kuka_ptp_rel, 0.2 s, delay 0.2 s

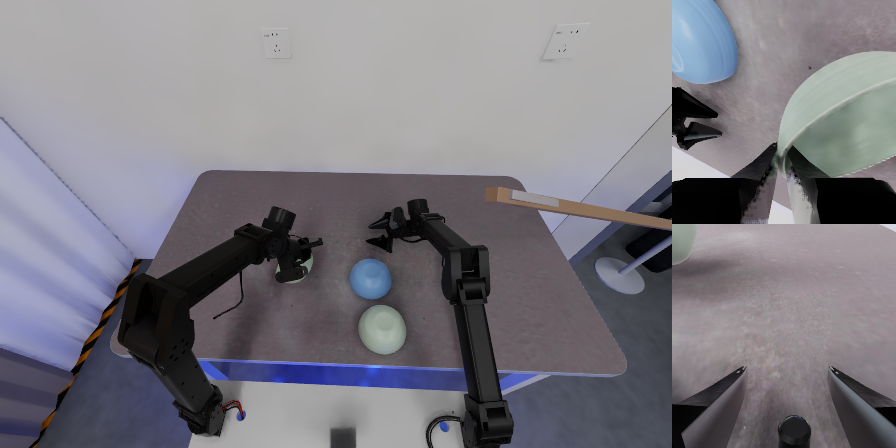R joints 8 152 126 -31 -60 -55, 556 -81 28, 14 89 -43, 99 -16 -2, 62. L joints -20 99 73 -31 13 149, 401 114 116, 41 -40 -82, -2 90 -45, 5. Camera -63 8 800, 65 3 -76, 5 -100 0

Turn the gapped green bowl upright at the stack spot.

R: GRIP(60.7)
L: PTP_REL {A1 -3.35, A2 -3.30, A3 -5.01, A4 -2.55, A5 -11.34, A6 1.29}
L: GRIP(0.0)
